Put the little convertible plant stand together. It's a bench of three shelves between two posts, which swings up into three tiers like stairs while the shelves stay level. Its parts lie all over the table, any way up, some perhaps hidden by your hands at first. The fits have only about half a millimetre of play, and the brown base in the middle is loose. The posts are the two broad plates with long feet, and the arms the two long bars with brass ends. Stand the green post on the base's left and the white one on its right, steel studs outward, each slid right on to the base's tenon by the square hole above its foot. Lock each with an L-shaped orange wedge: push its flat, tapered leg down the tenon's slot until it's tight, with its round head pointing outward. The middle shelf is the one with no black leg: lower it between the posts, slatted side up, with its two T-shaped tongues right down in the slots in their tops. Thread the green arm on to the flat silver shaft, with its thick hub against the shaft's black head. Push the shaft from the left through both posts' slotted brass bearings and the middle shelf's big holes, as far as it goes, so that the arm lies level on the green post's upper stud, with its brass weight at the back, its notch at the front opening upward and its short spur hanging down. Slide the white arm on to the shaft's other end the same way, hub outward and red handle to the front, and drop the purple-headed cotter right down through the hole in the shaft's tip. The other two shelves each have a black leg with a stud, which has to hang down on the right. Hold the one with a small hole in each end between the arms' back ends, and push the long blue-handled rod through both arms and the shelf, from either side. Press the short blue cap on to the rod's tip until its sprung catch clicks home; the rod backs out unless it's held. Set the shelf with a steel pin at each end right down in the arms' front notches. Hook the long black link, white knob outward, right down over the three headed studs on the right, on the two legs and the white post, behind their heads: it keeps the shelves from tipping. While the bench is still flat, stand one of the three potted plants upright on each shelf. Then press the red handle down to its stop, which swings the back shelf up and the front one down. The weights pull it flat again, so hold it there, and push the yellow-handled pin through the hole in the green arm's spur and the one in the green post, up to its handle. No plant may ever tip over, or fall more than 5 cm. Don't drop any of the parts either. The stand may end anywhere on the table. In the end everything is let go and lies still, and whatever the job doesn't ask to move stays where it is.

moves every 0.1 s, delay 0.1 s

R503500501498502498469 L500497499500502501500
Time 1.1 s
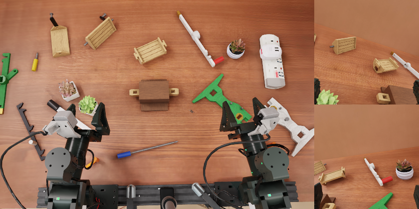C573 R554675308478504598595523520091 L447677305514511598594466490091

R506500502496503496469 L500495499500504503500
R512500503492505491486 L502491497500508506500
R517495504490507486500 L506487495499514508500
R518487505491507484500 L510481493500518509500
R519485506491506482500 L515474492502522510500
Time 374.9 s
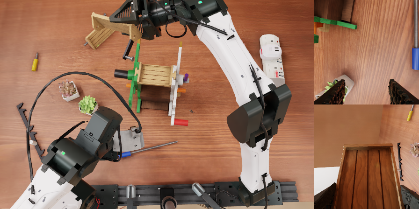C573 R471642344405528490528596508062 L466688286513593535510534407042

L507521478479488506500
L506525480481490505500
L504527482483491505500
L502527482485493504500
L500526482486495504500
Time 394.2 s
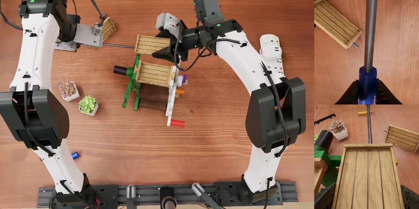C573 R493678352414551507513508599062 L433683359498596526488526404014

R512481503504504499490
R512481503504504499490
R511482502504503499490
R507487502503502500490
R503494501
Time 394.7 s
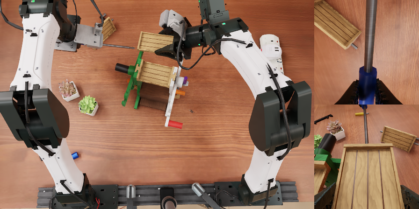C573 R497673353415552512517505598062 L433684359498597526488526404014

R497500499
R493503497
R494503498
R496503499
R496503499
R497503499
R497503499
R497503499
R497503499
R498503500
R499503500
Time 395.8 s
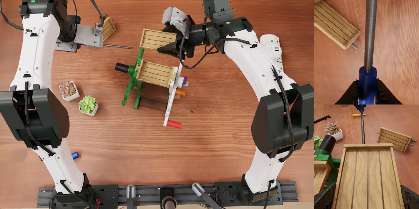C573 R498673353415552513517504598062 L433684359498597526488525404014

R499503501
R500503501
R500503500
R500503500
R499503500
R500503500
R500502500
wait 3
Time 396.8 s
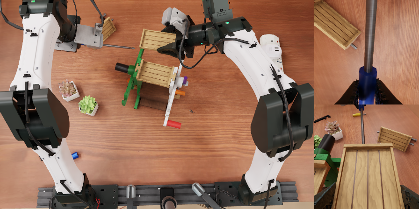C573 R497673353415552513517504598062 L433684359498597526488525404014

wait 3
R503500500500502500490
R508499500500506500490
R512499499500508500490
R511494498500508499490
R511490499501507498490
R509490502501505498490
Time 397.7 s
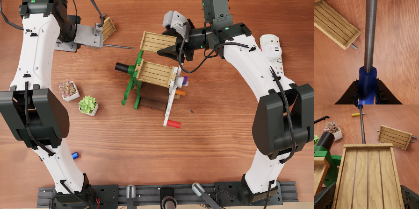C573 R498676352415551514520506598062 L433684359498597526488525404014

R509490502502505498490
R509490503503504498490
R509490503503504498490
R507491502503503499490
R504492500
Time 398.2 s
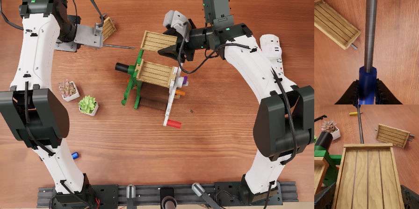C573 R499675352416552517523505597062 L433684359498597526488525404014

R503494500
R502497501
R501499501
hold
hold
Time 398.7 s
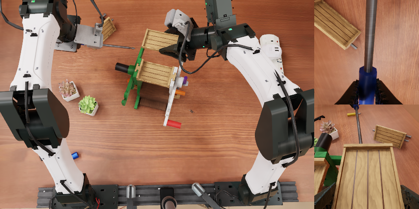C573 R500673353417552519524504597062 L433684359498597526488525404014

hold
R501499500
R502500501500501500490
R502499501
hold
R501498501
R500498501
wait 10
R500502500
R500505500
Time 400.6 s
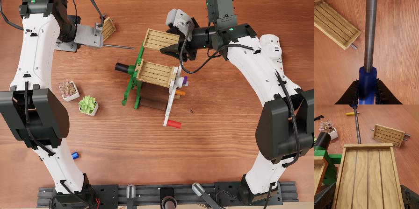C573 R500673353417552519525504597062 L433684359498597526488525404014

R500507500
R500511498
R501514497
R501514497497500499490
R501515497497500499490
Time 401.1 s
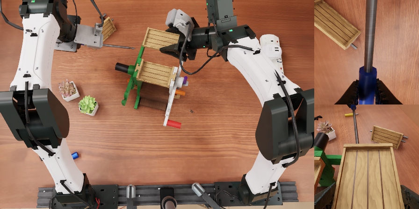C573 R500674353417551520525502597062 L433684359498597526488525404014

R501515498
R501515498
R501517498497500499490
R500519498497500499490
R500519498497500499490
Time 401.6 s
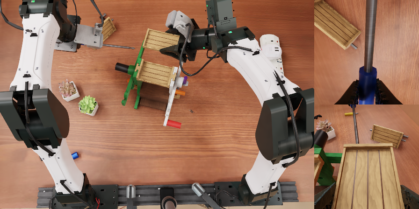C573 R500675354416551521525501597062 L433684359498597526488526404014

R501517498496500499490
R501515498496500499490
R500515498496500499490
R501515498496500499490
R501515498496500499490
R500513499497500499490
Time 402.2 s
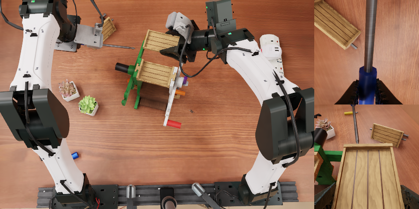C573 R500677353417551521525501597062 L433684359498597526488526404014

R500511499497500499490
R500510500
R500509500
R500507500
R500504500
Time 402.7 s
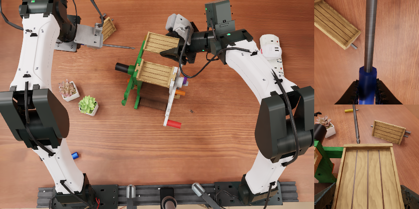C573 R500679353417552520525503597062 L433684359498597526488526404014

hold
hold
hold
hold
R500501499
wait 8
L505501507500503498490
L510502513499507497490
L512502519500509497490
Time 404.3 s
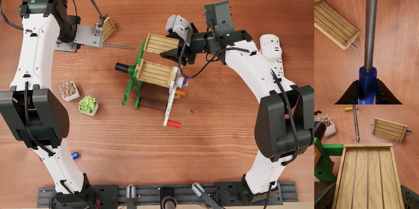C573 R500680353417553519525504597062 L433683359499597525487525404014

L514506524500510496490
L513513520498509496490
L512513518498508496490
L512511516499507497490
L512510516500507497490
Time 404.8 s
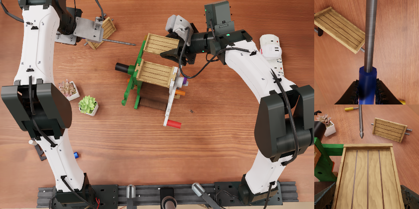C573 R500680353417553519525504597062 L434682365503597526481526405014

L512511515499507497490
L513512514498507497490
L511513512499505498490
L509512511499503499490
L509511509499503499490
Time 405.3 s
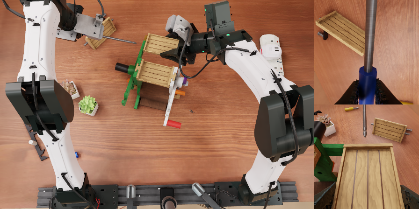C573 R500680353417553519525504597062 L435682367505597526478526406014

L509511508499503499490
L509512507499503499490
L509513506499503499490
L509513506499503499490
L507511506
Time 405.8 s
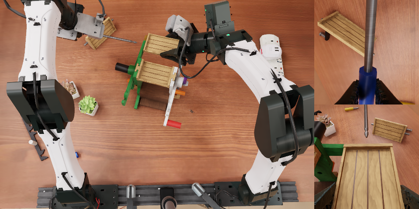C573 R500680353417553519525504597062 L437683368505597525476526406014

L504508504
L502502503
L501497502
L501496501
L500497500
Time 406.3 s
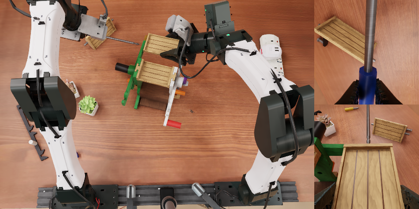C573 R500680353417553519525504597062 L437685369506597525476525406014

L500497500
L500497500
L500497500
L500497500
L500498500
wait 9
L502498499
L506498499
L508498498500501499490
L505498498
L502498498
L500499498
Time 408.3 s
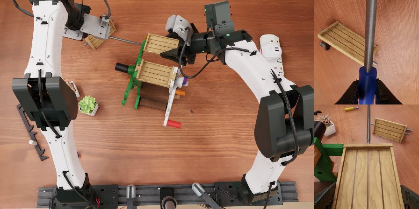C573 R500680353417553519525504597062 L439685369507597525474526407014

L500498498
L500498498
L500498498
L500499498
L499499498
L499499498
L499500498
L499502498
L499503498
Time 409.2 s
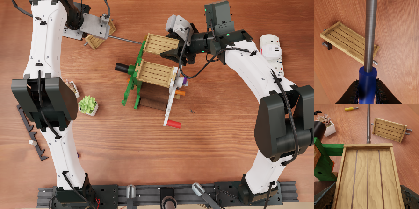C573 R500680353417553519525504597062 L440684369507596525475526407014

L499503499
hold
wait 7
L503501499
L506500499
L508499498
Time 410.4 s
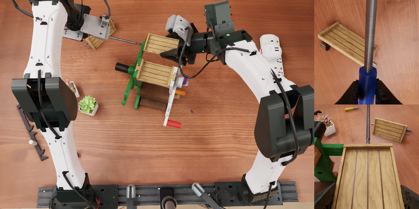C573 R500680353417553519525504597062 L440685369507597524475526407014

L508497499
L510497499501501499490
L510497498
L511497498
L513497497500502499490
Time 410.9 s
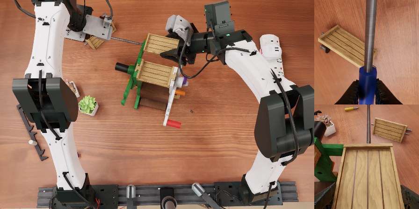C573 R500680353417553519525504597062 L442685368508597525475526407014

L512497498
L512498498
L512498497
L513498497
L510498498
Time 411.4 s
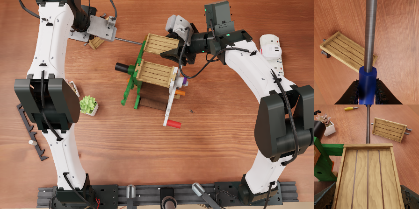C573 R501680353417553519525504597062 L446685368509597525475526407014

L507498498
L504498499
L501498499
L498498500500500501490
L496498500500499502490
L494498500
L494498500
L496498500
L497498500
L497498500
L497498500
L497498500
L497498500
L497498500
L497498501
L498498501
L498497502
L498498502
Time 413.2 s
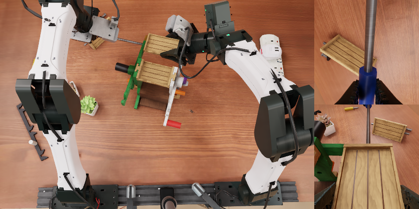C573 R501680353417553519525504597062 L446685367509597524475526407014

L499499502
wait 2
L503500500
L505500500500501498490
L506500500
L507499500500501497490
L510499499500501497490
L512500498
L514500497
L516500496
L517500496
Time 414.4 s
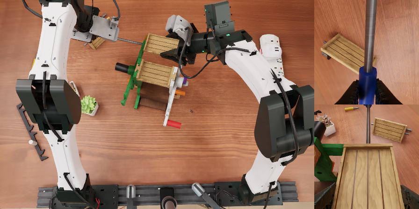C573 R500680353417553519525504597062 L447684367508597525474526407014

L515500495
L515501494
L516501493499499497490
L515502494499499497490
L516502494499499497490
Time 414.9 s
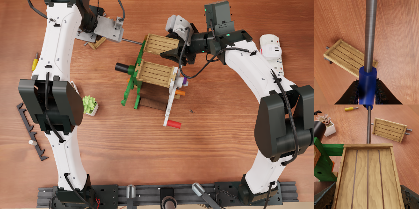C573 R500680353417552519525504597062 L451684367508597525473526407014

L516502494499499497490
L515502493499499497490
L515502493499499497490
L514502493499499497490
L514502494499499497490
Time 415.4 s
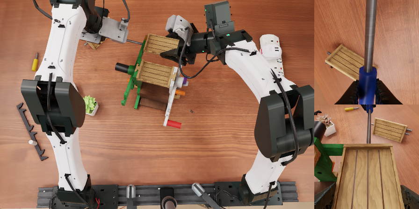C573 R500680353417552519525504597062 L454684366508596525473526407014

L515502493499499497490
L515502493499499497490
L514502493499499497490
L514502493499498497490
L515502493499498497490
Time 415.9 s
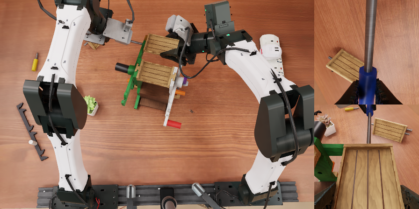C573 R500680353417552519525504597062 L457684365508596525473526407014

L514502493499499497490
L515502493499499497490
L515502493499499497490
L514502493498499497490
L514502493498499498490
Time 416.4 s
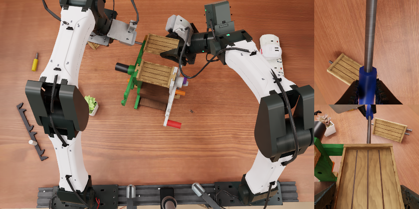C573 R500680353417552519525504597062 L460684364508596525473526408014

L514502493499498498490
L514502493499498497490
L514502493498498497490
L514502493498498497490
L514502493499498497490
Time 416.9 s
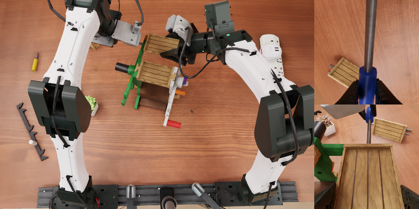C573 R501680353417553519525504597062 L463684363508597525473526407014

L515502493499499497490
L515502493499499497490
L514502493499499497490
L514502493499498497490
L514502493499498498490
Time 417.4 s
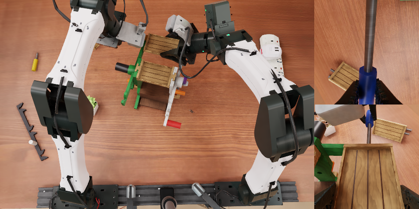C573 R501680353417553519525504597062 L466684362509596525473526407014

L514502493499498498490
L511502494499498497490
L509502495499498497490
L505502496499498498490
L502502496
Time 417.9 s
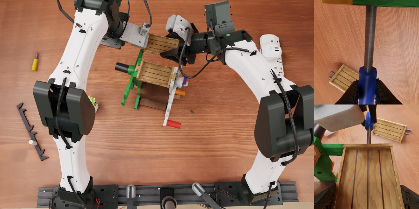C573 R501680353417553519525504597062 L468684362508597525473526407014

L500502497499497499490
L498502497499497500490
L498502497499497500490
L499502497499497499490
L500502497499497499490
L500502497
L500502497
L500502497
L500502497
L500502498
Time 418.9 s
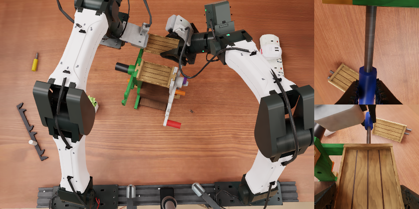C573 R501680353417553519525504597062 L468684362507597525475526407014

L501502499
L501502499
hold
hold
hold
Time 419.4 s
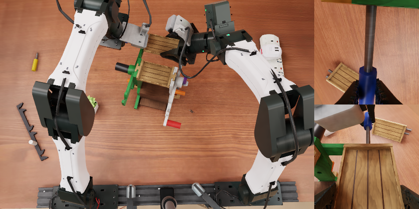C573 R501680353417553519525504597062 L467684361507597525476526406014

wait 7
L502500499
L504499499500501499490
L506499499499501498490
L508499498499502497490
L510499498499502497490
L512499497
L513499497
L515500497
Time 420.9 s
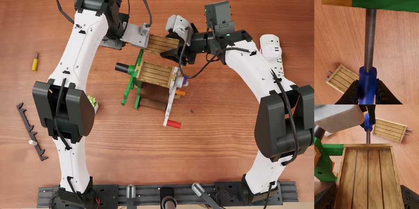C573 R500680353417552519525504597062 L469684361509597524475526407014

L514500496
L512500497
L512500497
L514500496
L514500496
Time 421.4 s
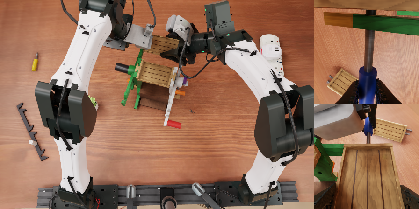C573 R500680353417552519525504597062 L471684360509597524475526407014

L515499496
L517500496
L516499496
L513499497
L510499497
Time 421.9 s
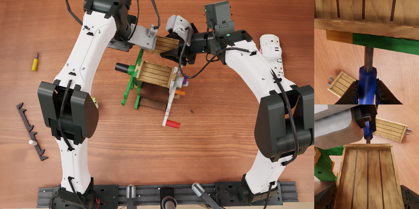C573 R501680353417553519525504597062 L474684360509597524475526407014

L506499499
L503499500500500500490
L501500500
L499499501500499501490
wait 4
L502499500500500500490
L504499499500501498490
L506499499
L508499498499502497490
L511499497499502497490
L514499496500502497490
L515499496500502497490
L516499495
L518499495499502498490
